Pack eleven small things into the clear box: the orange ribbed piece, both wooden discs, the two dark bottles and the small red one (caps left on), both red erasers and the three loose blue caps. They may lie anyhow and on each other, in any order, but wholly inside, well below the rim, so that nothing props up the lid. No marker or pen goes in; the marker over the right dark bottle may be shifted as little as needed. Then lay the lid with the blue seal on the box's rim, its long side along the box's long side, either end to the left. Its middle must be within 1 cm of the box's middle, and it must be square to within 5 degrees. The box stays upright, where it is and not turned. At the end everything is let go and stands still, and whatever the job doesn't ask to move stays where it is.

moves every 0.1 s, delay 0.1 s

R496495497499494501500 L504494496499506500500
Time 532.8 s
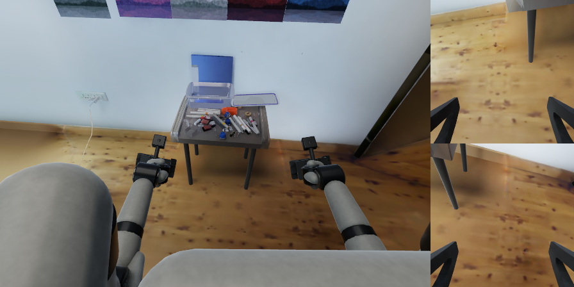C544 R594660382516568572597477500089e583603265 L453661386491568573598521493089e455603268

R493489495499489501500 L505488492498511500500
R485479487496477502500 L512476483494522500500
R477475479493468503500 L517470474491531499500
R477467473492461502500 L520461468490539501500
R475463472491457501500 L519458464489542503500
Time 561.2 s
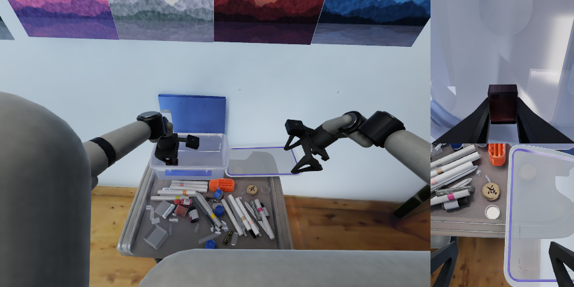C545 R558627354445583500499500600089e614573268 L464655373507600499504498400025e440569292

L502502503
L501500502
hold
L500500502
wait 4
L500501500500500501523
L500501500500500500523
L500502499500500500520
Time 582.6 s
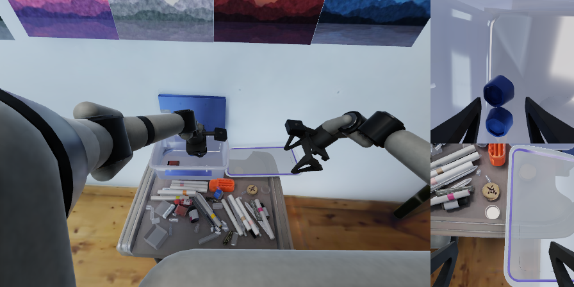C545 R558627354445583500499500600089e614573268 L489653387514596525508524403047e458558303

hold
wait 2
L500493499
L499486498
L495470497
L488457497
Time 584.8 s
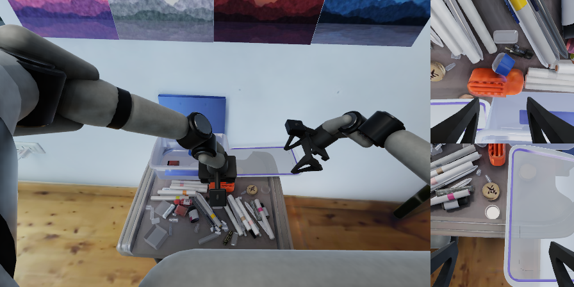C545 R558627354445583500499500600089e614573268 L505641343505598519400503509047e449532298

L498512498504520502500
L498508499503514501500
L497506500502509501500
L497504500500504501500
L496503500
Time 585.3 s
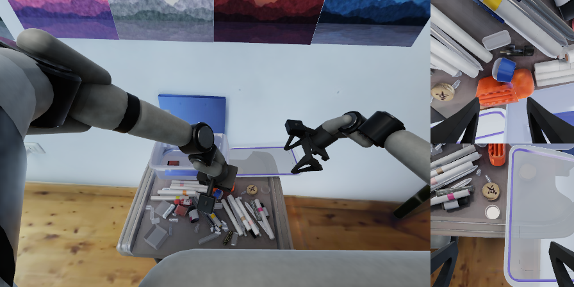C545 R558627354445583500499500600089e614573268 L506645343508597523405500532047e451533299

L496503500
L497502500
L497502499
L497502499
L497502500
L498502500
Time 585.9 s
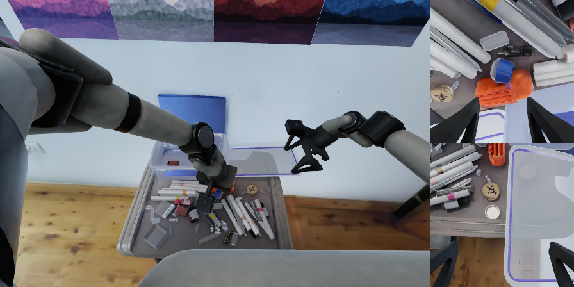C545 R558627354445583500499500600089e614573268 L505645343508597523405500532047e452533299

L499502499
hold
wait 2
L501507500501501500500
L503513499500503500500
L503519500
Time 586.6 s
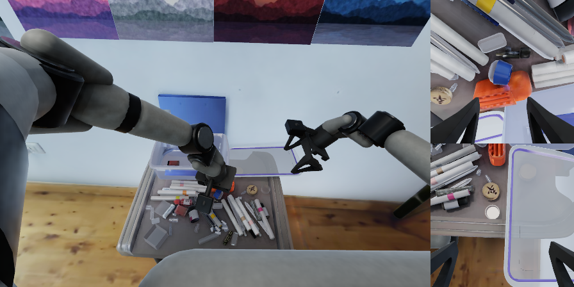C545 R558627354445583500499500600089e614573268 L505647343508597523406500533047e452534300

L502522499500502500500
L501521498
L501518499
L502513501
L501510500
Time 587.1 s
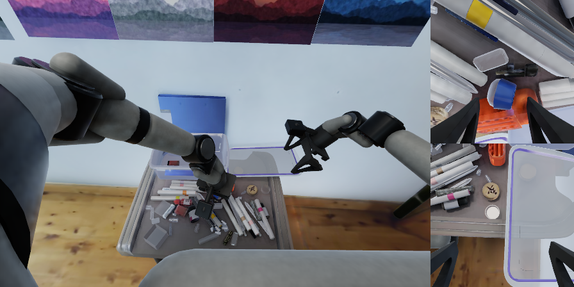C545 R558627354445583500499500600089e614573268 L506655342508597522407499535047e455539301

L500506501
L500503501
L500502501
L501502501
L501502501
L501502501
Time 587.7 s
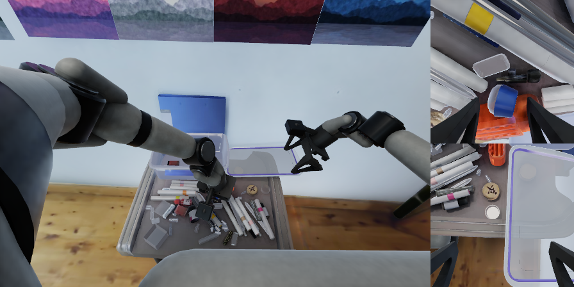C545 R558627354445583500499500600089e614573268 L506656342508597522406500535047e455541301

hold
hold
hold
L500501501500500500460
L499501500500500500460
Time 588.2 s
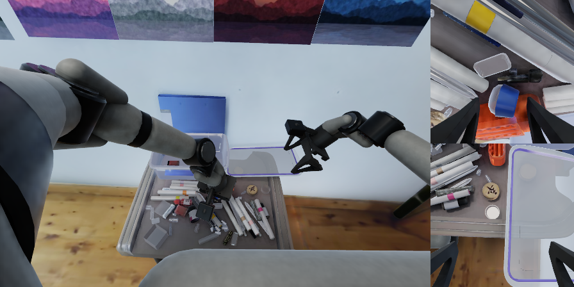C545 R558627354445583500499500600089e614573268 L506656342508597522406500535030e455541301

L499501500500500500467
L499501500500500500474
L500501500500500500474
L500501500500500500474
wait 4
L500493500
L500485500
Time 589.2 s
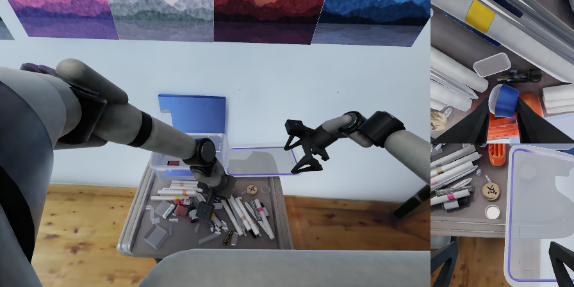C545 R558627354445583500499500600089e614573268 L506656342508597522407500536027e454539301

L499469501498491500490
L497457502495483500490
L499459504493473497490
L499467506492465496490
L497478504491461495490
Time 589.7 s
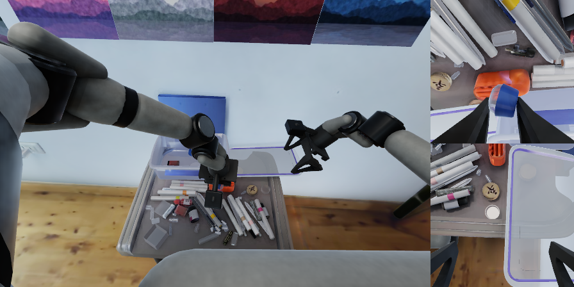C545 R558627354445583500499500600089e614573268 L506638343504599514400505492027e449531298

L498481504491461494490
L498482510492461492490
L497484513493462491490
L494488522495461490490
L494490528496461490490
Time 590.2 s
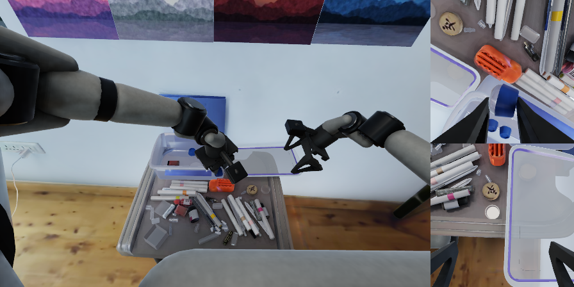C545 R558627354445583500499500600089e614573268 L505630349511599508426514434027e444532296

L492494543497461489490e494522502
L490497555498461488490e500529507
L485505560499460489490
L490511557500462489490
L502524543501473491490
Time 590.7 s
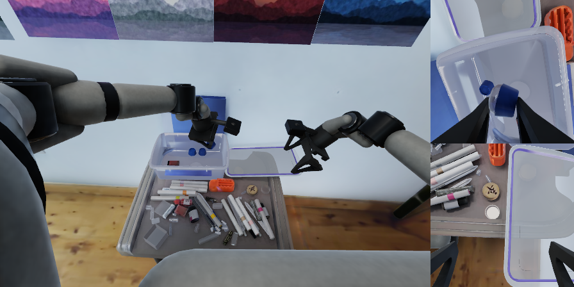C545 R558627354445583500499500600089e614573268 L497628377520596520492522403027e445543298

L506537531501482493490
L509547513500491496490
L509548504499497498490
L510537503
L510529504
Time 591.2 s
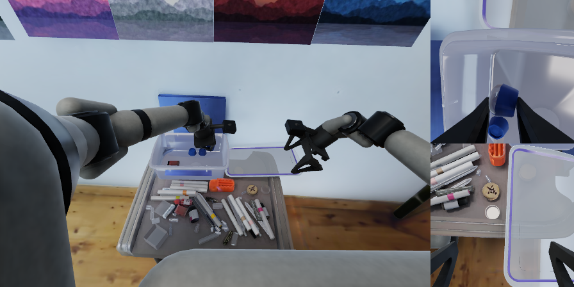C545 R558627354445583500499500600089e614573268 L498650386521595523510521403027e456558303

L509519504
L507513503
L506505503
L504501503
L503499502
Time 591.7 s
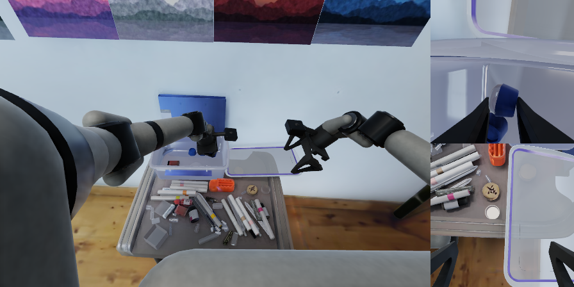C545 R558627354445583500499500600089e614573268 L500654386522595523509522403027e461562303

L502499502
L502499502
L502499502
L502499502
L501500501
hold
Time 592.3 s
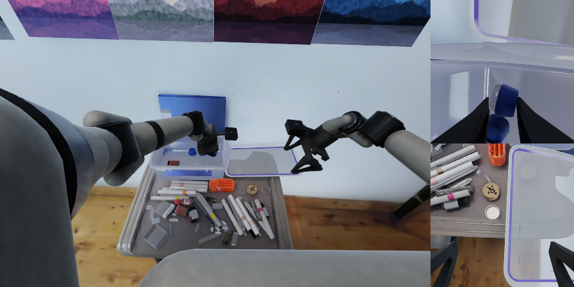C545 R558627354445583500499500600089e614573268 L500654387522595524509522403027e461562303

hold
L501501500500500500515
L500501500500500500515
L500501500500500500513
hold
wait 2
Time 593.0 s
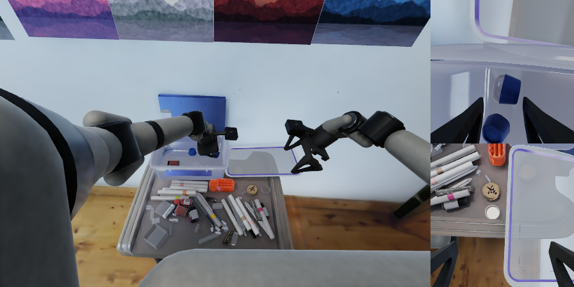C545 R558627354445583500499500600089e614573268 L500654387522595524509522403039e460561303

hold
L499493499
L498485498
L495467496
L489454496
L485449482500507503500
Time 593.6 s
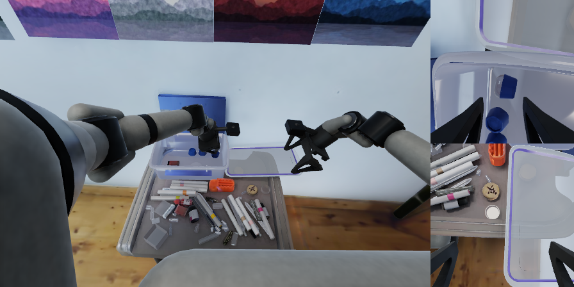C545 R558627354445583500499500600089e614573268 L501642386524594524509523403039e453555301

L482454466498513504500
L478477445496520506500
L476494433496526508500
L477508425495531509500
L479509429496533510500
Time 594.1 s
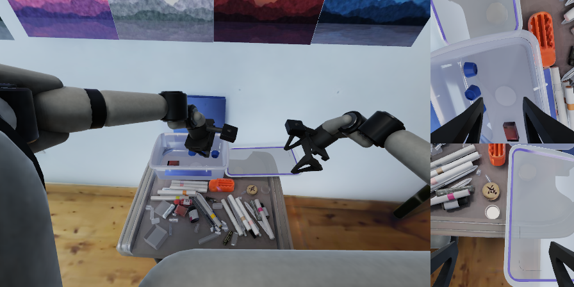C545 R558627354445583500499500600089e614573268 L495632353522597507461515409039e436538292

L481514439498536511500e483488481
L484521446499539511500e490496487
L486529453500536510500
L488533457500534510500
L493525471501528508500
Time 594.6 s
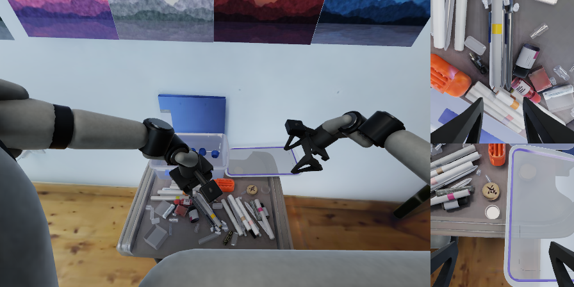C545 R558627354445583500499500600089e614573268 L488642330506600498414504448039e432534287

L498521478502523506500
L497515487502516504500
L496511490501511503500
L497505496501505502500
L498503497
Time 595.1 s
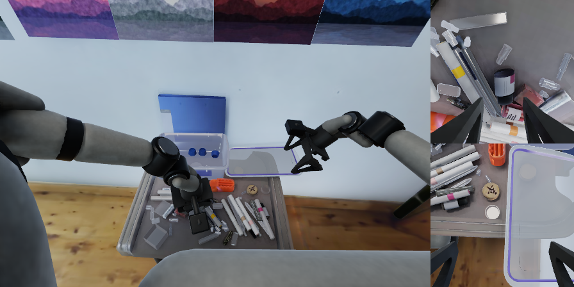C545 R558627354445583500499500600089e614573268 L487648323500600500404500472039e434535288

L498502499
L498502499
L498502499
L499502499
L499502499
L499502499
L499502500
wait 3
L500507501500498500500
L500513502500497500500
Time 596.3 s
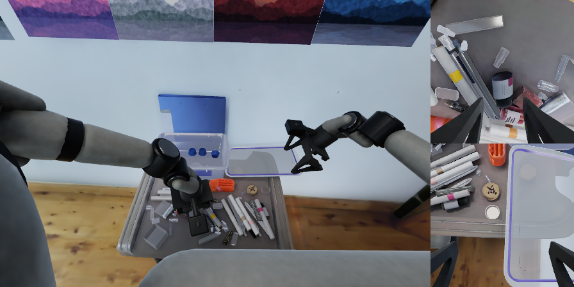C545 R558627354445583500499500600089e614573268 L487649323499600500404499472039e434537288

L501519501
L502522500500498499500
L503519501
L501516501
L502512502
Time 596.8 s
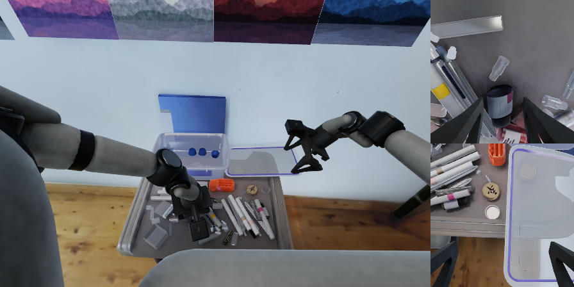C545 R558627354445583500499500600089e614573268 L487657322499600499404499471039e435541290

L502509502
L502504502
L502502503
L502501503
L501501503
L501501503
L501501503
L501500503
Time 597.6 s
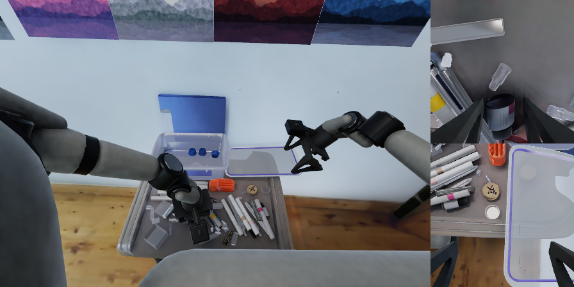C545 R558627354445583500499500600089e614573268 L487659322499600499405499470039e436543290

L501500502
hold
hold
L500501500500500500461
L500501500500500500461
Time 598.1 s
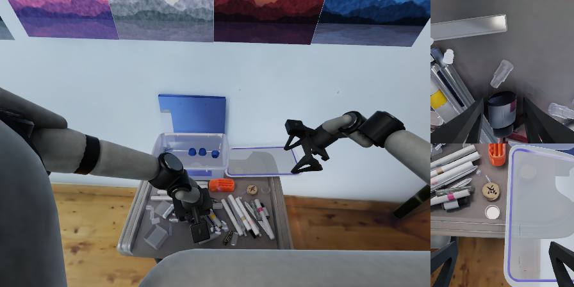C545 R558627354445583500499500600089e614573268 L487659323499600499405499470025e436543290

L500501500500500500476
L500501500500500500479
L500501500500500500479
L500501500500500500479
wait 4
L500493500
L500485500
L501468505499496500490
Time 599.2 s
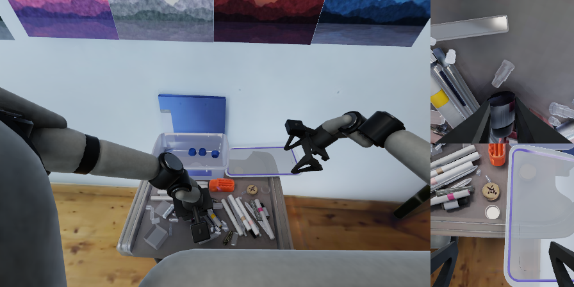C545 R558627354445583500499500600089e614573268 L488655323500600500405500470022e435541290

L499457508497491500490
L503454525495478498490
L506459535493466497490
L508466540493462495490
L507472539492462494490
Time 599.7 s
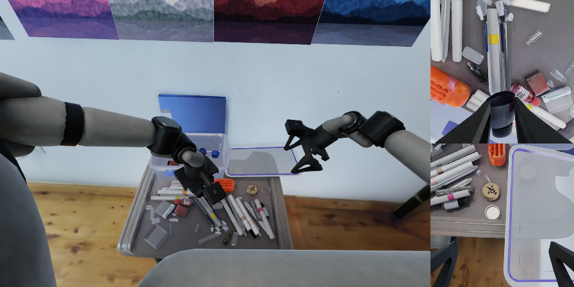C545 R558627354445583500499500600089e614573268 L493635336508599493427501432022e435535290

L509480546493461493490
L514487549493462492490
L520497552494465491490
L522504555496467491490
L521524541497475492490e526540519
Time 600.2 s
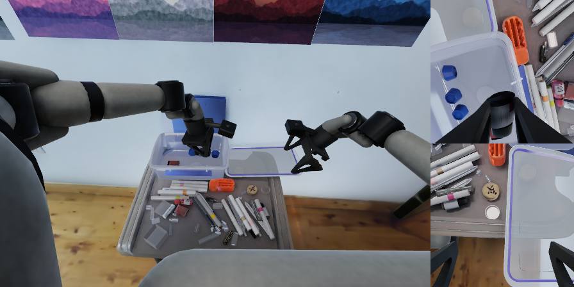C545 R558627354445583500499500600089e614573268 L497627366526596498488501401022e441542296

L521539526498484494490e527543514
L515550507497492497490
L511550498498498499490
L510538499
L509531499
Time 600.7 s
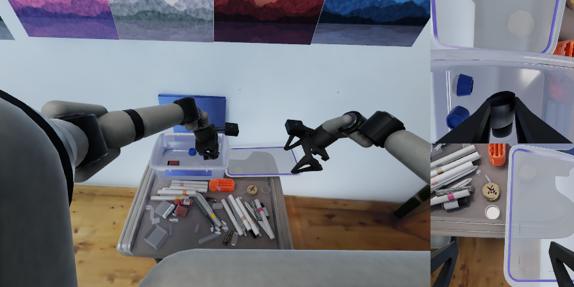C545 R558627354445583500499500600089e614573268 L503649373531595500504498400022e452558301

L508520500
L506514500
L504507500
L503503500
L502501500
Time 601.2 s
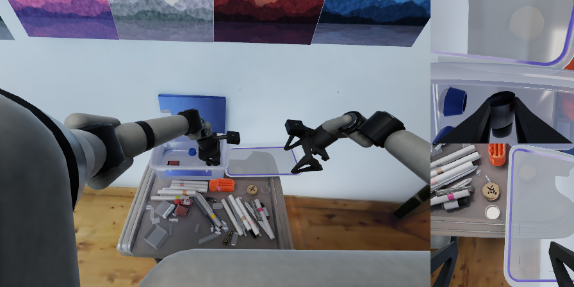C545 R558627354445583500499500600089e614573268 L504653373532595500504499400022e455562302

L502501500
L502501500
L502501500
hold
hold
hold
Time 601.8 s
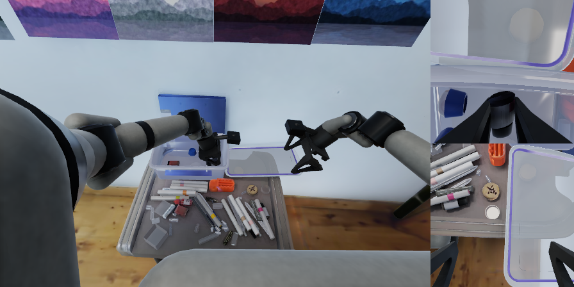C545 R558627354445583500499500600089e614573268 L505653373532595500503499400023e455562302

hold
hold
L500501500500500500515
L500501500500500500515
L500501500500500500513
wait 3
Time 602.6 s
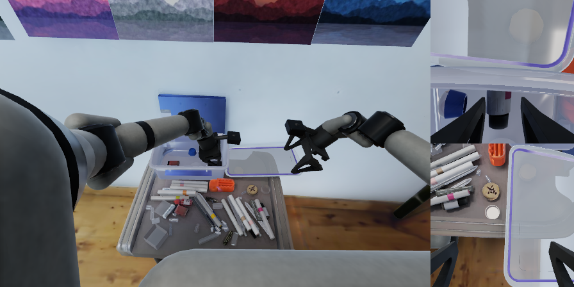C545 R558627354445583500499500600089e614573268 L505653373532595500503499400035e455561301

hold
L499493500
L498486500
L494469500
L490456499
L481452487499502503500
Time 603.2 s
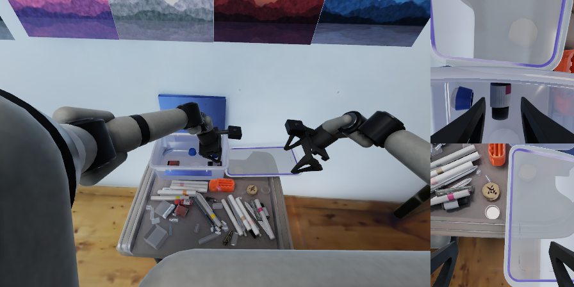C545 R558627354445583500499500600089e614573268 L505642373533594501503500400035e449555300

L475455473499504505500
L466477452499507508500
L460495441500508510500
L460515436499510511500
L462520440500511512500
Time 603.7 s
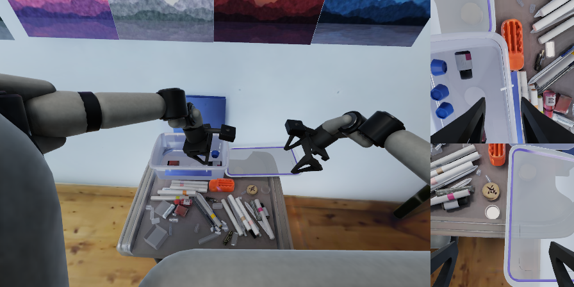C545 R558627354445583500499500600089e614573268 L492632349521598496487499401035e435541291

L469525451503513512500
L476528460503513511500e489502486
L483528470502511509500e494507492
L487527472501508507500
L490521479501505505500
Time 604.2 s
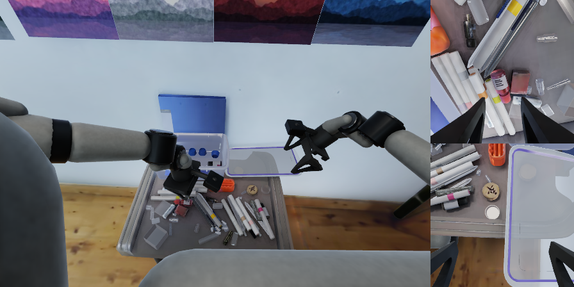C545 R558627354445583500499500600089e614573268 L480646329502600499465499406035e429539284

L494513486501504503500
L496506494
L497503496
L499501498
L499501498
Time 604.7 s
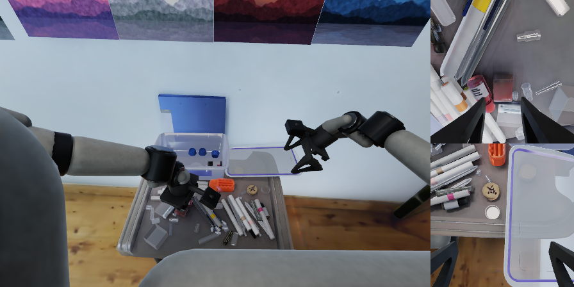C545 R558627354445583500499500600089e614573268 L480648327501600499462500407035e429540284

L499501498
L498501498
L498501499
L498501500
hold
L499501500
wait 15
L500508501500499500500
L501514502500498500500
L502519503
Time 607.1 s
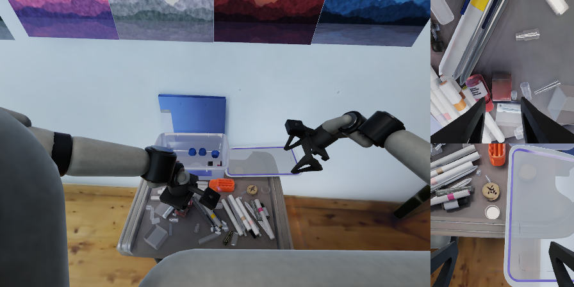C545 R558627354445583500499500600089e614573268 L478651326499600499464499407035e429542284

L505521502
L504518503
L504516503
L504512503
L504509502
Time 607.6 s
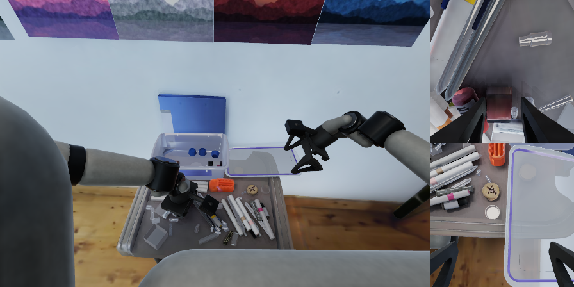C545 R558627354445583500499500600089e614573268 L478659326498600499465498406035e431547286

L505505502
L505502503
L505501503
L504501503
L504501503
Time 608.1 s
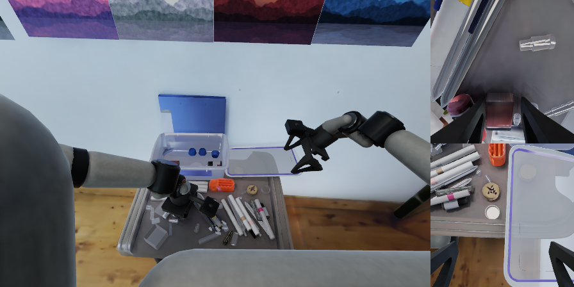C545 R558627354445583500499500600089e614573268 L478659326499600499465498406035e431548286

L504501503
L503501503
L502501502
hold
hold
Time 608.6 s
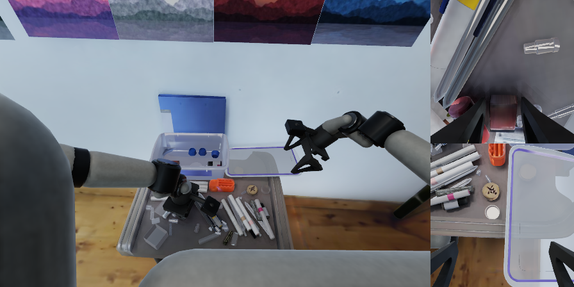C545 R558627354445583500499500600089e614573268 L479659327500600499464499407035e431548286

hold
L500501501500500500465
L500501500500499500465
L500501500500499500476
L500501499499500500476
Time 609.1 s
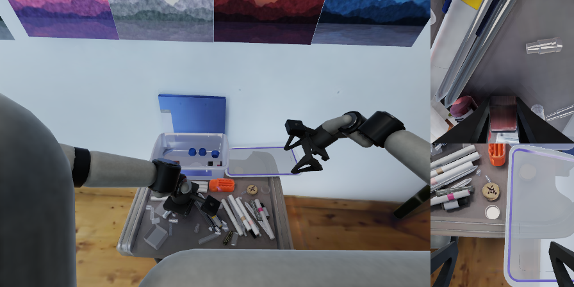C545 R558627354445583500499500600089e614573268 L479659327500600499464499407025e431547286

L500500499499500500476
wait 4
L500493500
L499484500
L499466505500498500490
L496454508500495500490
L496447528500489499490
L497447543500484499490
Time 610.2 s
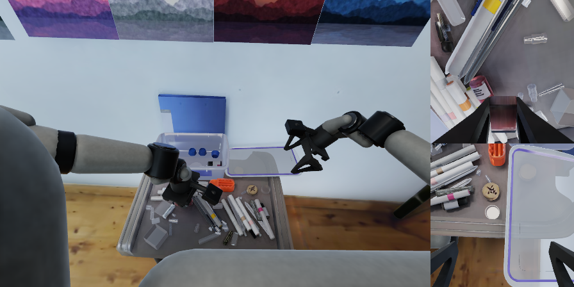C545 R558627354445583500499500600089e614573268 L481639335503600499474499404025e431539286

L496458556501483499490
L497472559500484498490
L501490561499486498490
L504502561498488498490
L506525544498492498490
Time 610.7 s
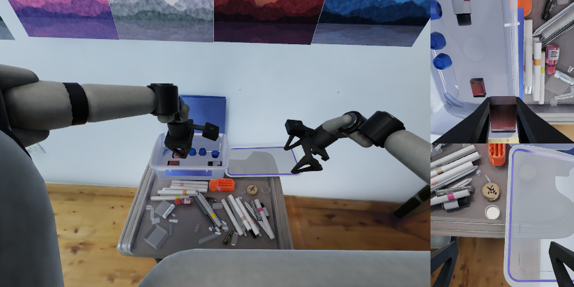C545 R558627354445583500499500600089e614573268 L478628368506600501502501400025e438541293

L509541530499496498490
L508552510
L507552499
L505541498
L504534500
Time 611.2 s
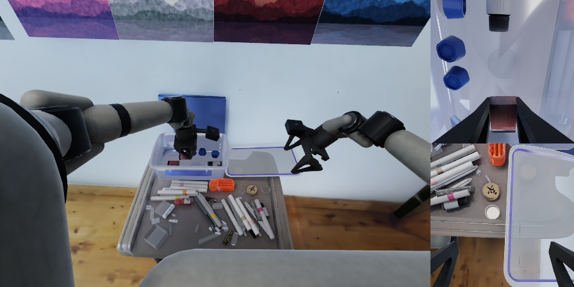C545 R558627354445583500499500600089e614573268 L480648372507600499504499400025e448553300

L503525500
L503517500
L502508500
L501503501
L500501501
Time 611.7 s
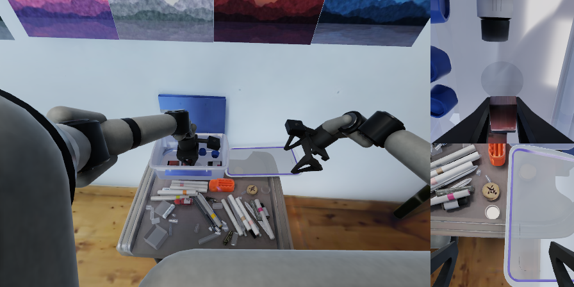C545 R558627354445583500499500600089e614573268 L481655372507600499504499400025e451558300

hold
L500501502
L500501501
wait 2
L499502500
L499502500
hold
L500501500500500500516
L500501500500500500516
L500501500500500500514
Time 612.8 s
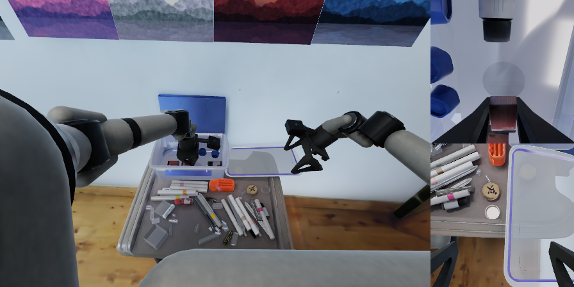C545 R558627354445583500499500600089e614573268 L481655373507600500503499400037e451558300

hold
hold
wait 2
L499493500
L499485500
L498466500
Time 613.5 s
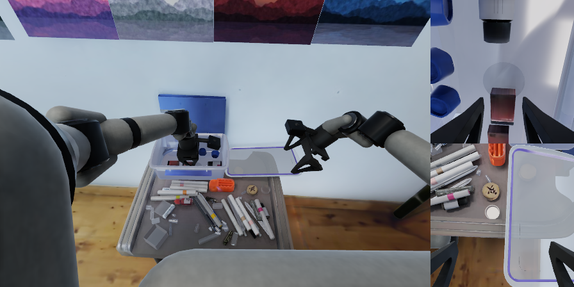C545 R558627354445583500499500600089e614573268 L482650373507600501502500400039e448554299

L496452499
L494448485502499502500
L492451469504499502500
L491476447507501502500
L486498434510500504500
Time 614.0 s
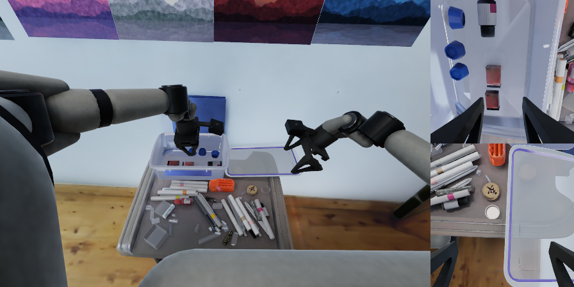C545 R558627354445583500500500600089e614573268 L482629359506599511500511401039e436543292

L488523432510500504500
L491533444512501503500
L492536461511501503500
L495536471509502502500
L496526485507501502500
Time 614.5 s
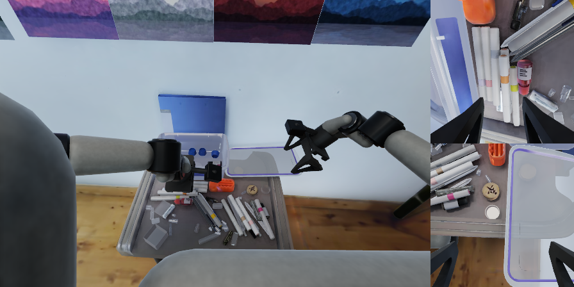C545 R558627354445583500499500600089e614573268 L480642338503595530496530405039e426544282

L497519488504500501500
L499509494e497511496
L499504496
L498503497
L497501499
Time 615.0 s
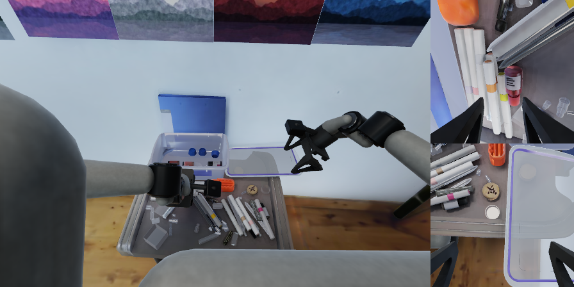C545 R558627354445583500499500600089e614573268 L480647336503594534495534406039e425549280

L497501499
L498501499
hold
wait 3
L500507501500498501495
L500513503500495501495
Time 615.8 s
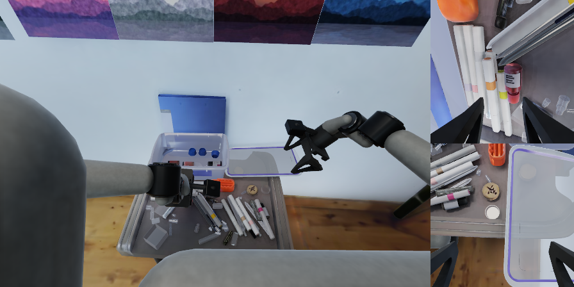C545 R558627354445583500499500600089e614573268 L478648336500594534498534406036e426551280

L503519502500496499500
L503522501500497499500
L502522499
L504518500
L504512501
